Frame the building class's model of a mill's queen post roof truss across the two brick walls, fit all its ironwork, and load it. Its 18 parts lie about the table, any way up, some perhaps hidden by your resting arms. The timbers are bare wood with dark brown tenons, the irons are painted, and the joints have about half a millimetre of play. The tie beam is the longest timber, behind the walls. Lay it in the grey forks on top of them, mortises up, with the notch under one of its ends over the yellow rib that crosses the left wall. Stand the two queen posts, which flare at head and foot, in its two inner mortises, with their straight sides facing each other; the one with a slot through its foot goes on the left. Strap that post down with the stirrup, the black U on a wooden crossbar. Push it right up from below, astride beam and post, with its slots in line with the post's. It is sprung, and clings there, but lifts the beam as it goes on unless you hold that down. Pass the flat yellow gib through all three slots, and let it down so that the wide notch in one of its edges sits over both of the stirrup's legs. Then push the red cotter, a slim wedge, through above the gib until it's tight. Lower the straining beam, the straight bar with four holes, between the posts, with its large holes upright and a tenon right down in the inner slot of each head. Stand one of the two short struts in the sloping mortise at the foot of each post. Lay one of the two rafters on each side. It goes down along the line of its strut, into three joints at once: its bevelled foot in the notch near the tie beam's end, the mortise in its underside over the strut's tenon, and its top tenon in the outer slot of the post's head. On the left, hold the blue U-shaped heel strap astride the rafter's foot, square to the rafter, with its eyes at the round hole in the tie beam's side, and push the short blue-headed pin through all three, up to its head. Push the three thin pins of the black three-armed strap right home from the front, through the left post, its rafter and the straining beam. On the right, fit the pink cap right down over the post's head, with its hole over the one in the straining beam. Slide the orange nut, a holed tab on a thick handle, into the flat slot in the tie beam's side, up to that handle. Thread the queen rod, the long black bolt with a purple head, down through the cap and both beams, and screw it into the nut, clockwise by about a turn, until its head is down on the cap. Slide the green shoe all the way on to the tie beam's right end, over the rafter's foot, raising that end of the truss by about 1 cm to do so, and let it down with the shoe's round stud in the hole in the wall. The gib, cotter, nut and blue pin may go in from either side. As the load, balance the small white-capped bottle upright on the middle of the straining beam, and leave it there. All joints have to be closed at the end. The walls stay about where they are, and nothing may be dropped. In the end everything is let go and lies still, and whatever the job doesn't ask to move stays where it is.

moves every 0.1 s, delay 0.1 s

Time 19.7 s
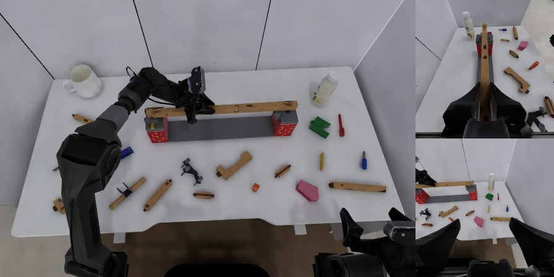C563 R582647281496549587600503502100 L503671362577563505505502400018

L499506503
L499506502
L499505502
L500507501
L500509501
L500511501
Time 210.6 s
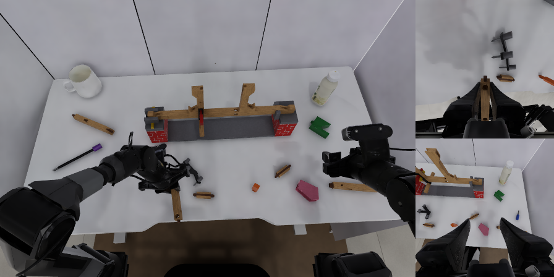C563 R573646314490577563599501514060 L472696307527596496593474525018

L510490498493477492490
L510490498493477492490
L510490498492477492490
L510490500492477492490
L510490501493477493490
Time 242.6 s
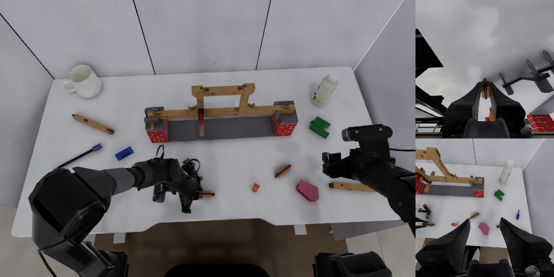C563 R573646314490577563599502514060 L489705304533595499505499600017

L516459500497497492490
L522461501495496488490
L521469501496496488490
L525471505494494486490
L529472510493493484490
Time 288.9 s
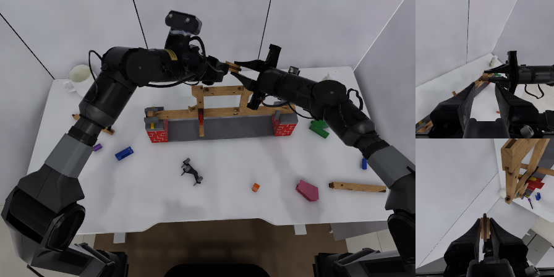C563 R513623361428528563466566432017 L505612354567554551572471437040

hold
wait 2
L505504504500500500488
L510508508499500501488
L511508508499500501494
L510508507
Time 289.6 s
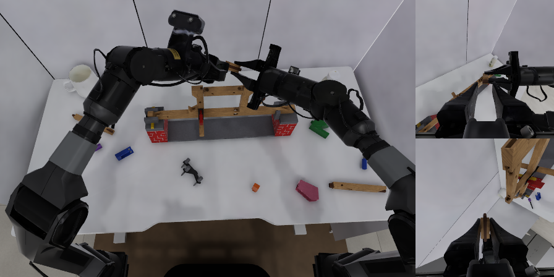C563 R514623361428528563466566432017 L507613356567555550571470437028

L507507506
L505505505
L504504505
L504504505
L505504505
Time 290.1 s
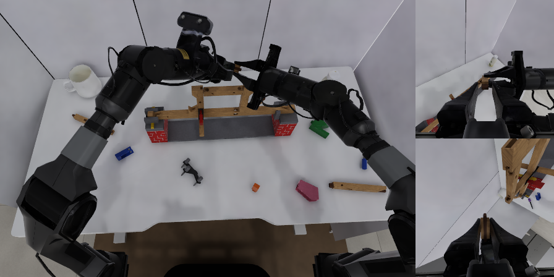C563 R514623361428528563467566433017 L510616357567555549571470436028

L505504504
L504504504
L502503503
L501501502
hold
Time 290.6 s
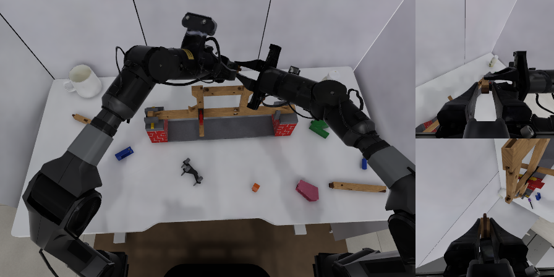C563 R514623361428528563467566433017 L512618359567555549571470437028

hold
hold
L499500500501499500471
L500500500501499500471
L499501500500500500487
L499501499500500500487
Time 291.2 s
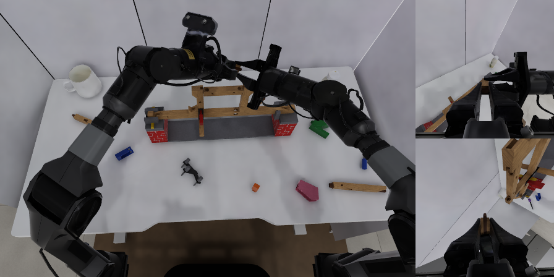C563 R514623361428528563467566433017 L512618359567555550572471437013

L499501499500500500487
hold
hold
hold
hold
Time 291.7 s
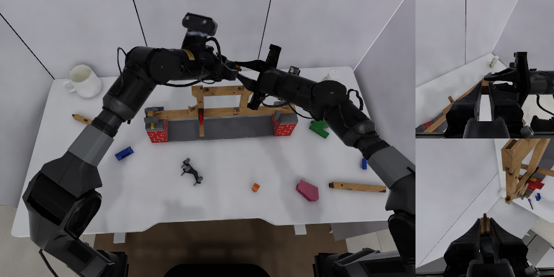C563 R514623361428528563467566433017 L512618359567555550572471437013

R501499500500500500514
R501500500501500500514
R501500500501500500511
hold
R507499496 L500498500
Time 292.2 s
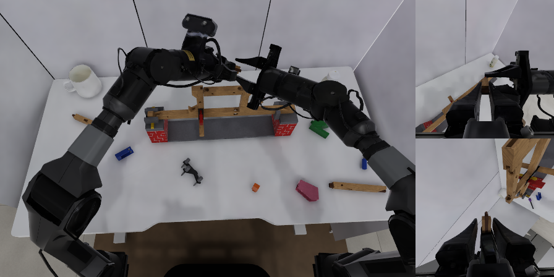C563 R514623360428528563466566433030 L512618359566555550572470437013

R512498491
R515496488
R516496486
R520499481504497493500
R523502476507495486500
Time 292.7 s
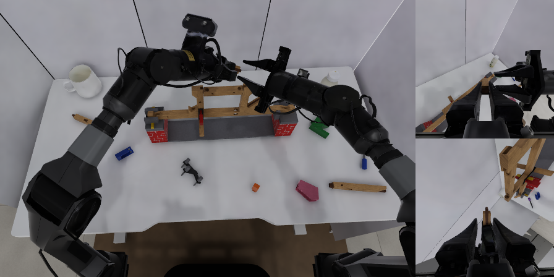C563 R518620356428527564466567434030 L512618359566555550572470437013

R522506475510493481530
R519509476512492479530
R517513478512492479516 L493504499496498500490
R517514480512492478500 L486510499493497500490
R517515481511492478500 L476519497487494500490
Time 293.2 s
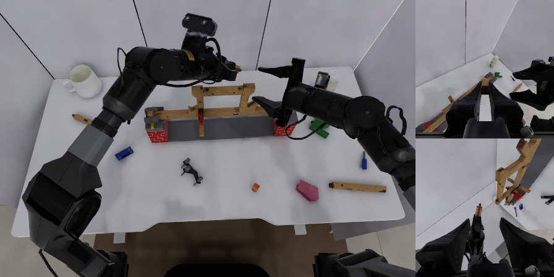C563 R526621347430534562488581442060 L512618359566556550572470437013

R517515482511492478500 L468526496482491500490
R518516483511492478500 L466530494479490499490
R518516484511492477500 L465530492478490499490
R519517484511492477500 L466530491478490499490
R520517484510492477500 L467529490478490498490
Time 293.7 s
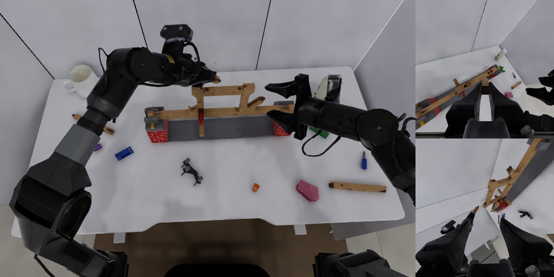C563 R532625339434545561518587455060 L498628359561566544579458455013

R521518485510491477500 L468529490479489498490
R521517485509491477500 L469529490479489498490
R522518486509491477500 L470530493479489497490
R522518486509492476500 L470531496479489497490
R522517488508493478500 L474534504481491496490
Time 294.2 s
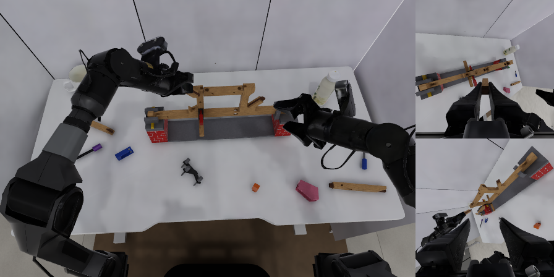C563 R540630332442555560548583471060 L484638357557575535582447480013

R521515489507493479500 L478539512483492497490
R518513491506494483500 L484537514485494497490
R519513490506493482500 L490540514488495498490
R522514489506493479500 L495540515490496497490
R517511492504495484500 L498529510493497498490
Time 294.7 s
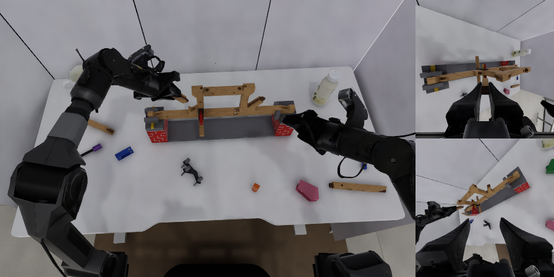C563 R546635327451563561569570483060 L476652362556579526581442500013

R520512492504495483500 L502525508496498499490
R522513491505493481500 L506523505
R526515489505492477500 L506518503
R528515489505492476500 L504514501
R529514489505492475500 L503510499
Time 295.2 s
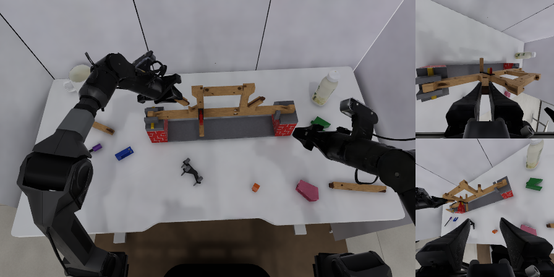C563 R553638322460568561583555493060 L476659365556579525581441504014

R530514489505492475500 L503508498
R529513489504493476500 L503508498
R527511490503493478500 L503507499
R523509493502495482500 L502504499
R519507494502496485500
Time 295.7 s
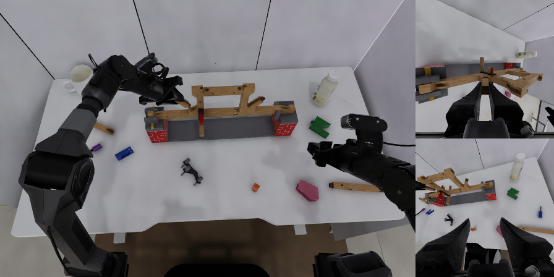C563 R563643317476574562596527505060 L477661365556579524581441504014

R517506495501496487500
R515505496501497489500
R513505497501497490500
R510504498500498492500
R510504498500498492500
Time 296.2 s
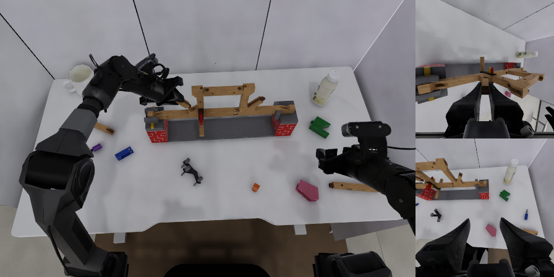C563 R569645315484576563599511511060 L477661365556579524581441505014

R511504497500498492500
R511504497500498492500
R509504498500499494500
R506503500500500496500
R505502500500500497500
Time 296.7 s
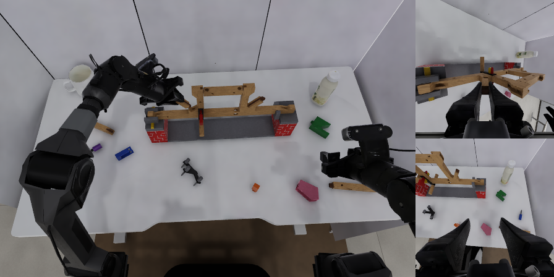C563 R571645314488577563599504513060 L477661365556579524581441505014

R504502501
R503502501
R503502501
R503502501
R502501501
hold
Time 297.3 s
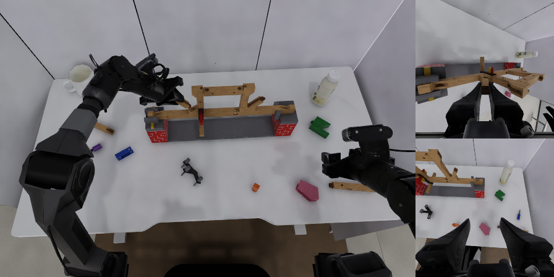C563 R572646313489577563599503513060 L477661365556579524581441505014

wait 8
L502502500
L504504499501499499490
L503504499
L504504500
L503504500
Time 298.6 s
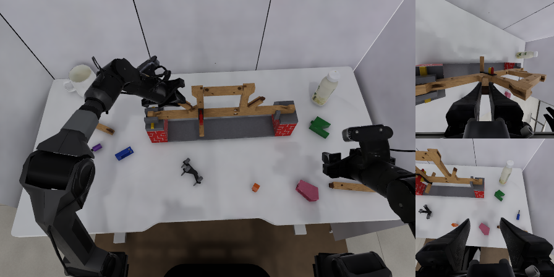C563 R572646314490577563599502513060 L479663364557579524580440505014

L503504500
L502503500
L502503501
L502503500
L503503499
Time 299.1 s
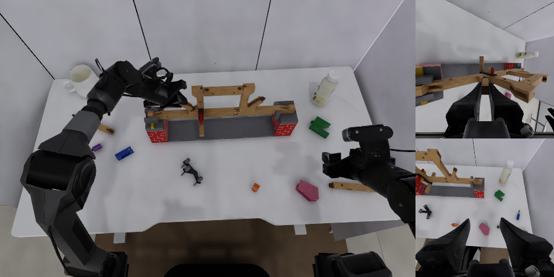C563 R572646314490577563599502513060 L480664364557578525580440505014

L503504499
L503504500
L503505501
L503505502
L503506501
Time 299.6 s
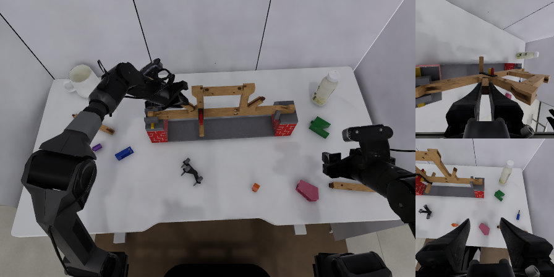C563 R572646314490577563599502513060 L480665364557578526580440505014

L503506499499501500490
L502504499
L501504499
L501503499
L501503499
L501503499
L501503499
L501503499
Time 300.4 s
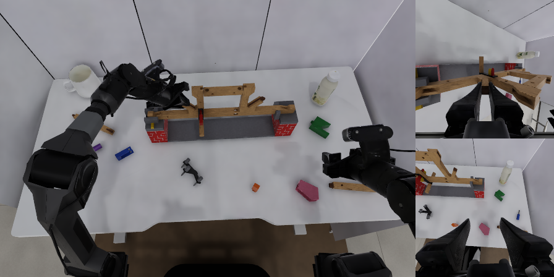C563 R572646314490577563599502513060 L481666365557578525580440505014

L501502499
hold
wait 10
R503504501498498496488 L499499500499500500514
R506508503497496493488 L498497501500500500513
R511514505495493487494 L498497501500499500509
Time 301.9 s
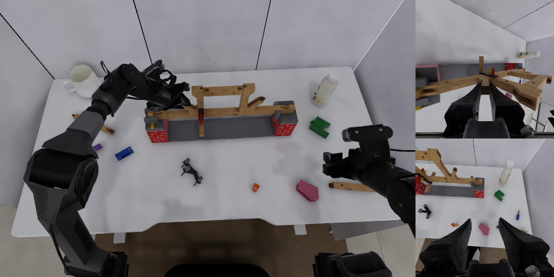C563 R573646314490577563599501515052 L481667365557578525580440505020

R515519507493490483500 L497494503
R518522507491489482500 L492487501
R519523506491488481500 L488481499
R519523505490487482500 L484476498
R520524504490487482500 L482471497
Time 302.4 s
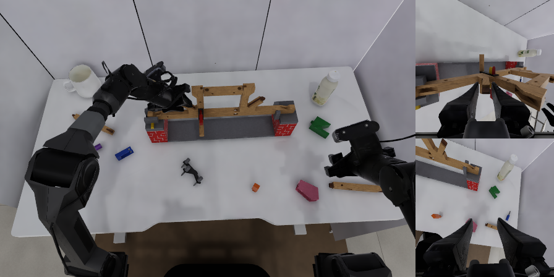C563 R579654316500584554594481529049 L482667363557579522580440505025

R518522502490488484500 L475467492505498503500
R516520501490489486500 L470465485507499506500
R514518500491490489500 L468466480508499508500
R514518499491490489500 L467471475508499510534
R514518499491490490500 L467476472509499512534
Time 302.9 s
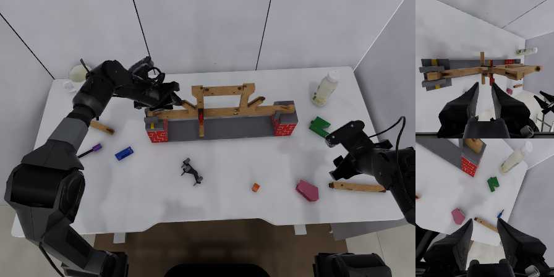C563 R586662317509590543583469547049 L474656358554580526583444501032

R513517499491490490500 L467478471510499512520
R513518498490490490500 L467481470511499513500
R514518497490490490500 L467483469512499514500
R514517497490490491500 L468484472513499513500
R514518496490490491500 L468486473514499513500
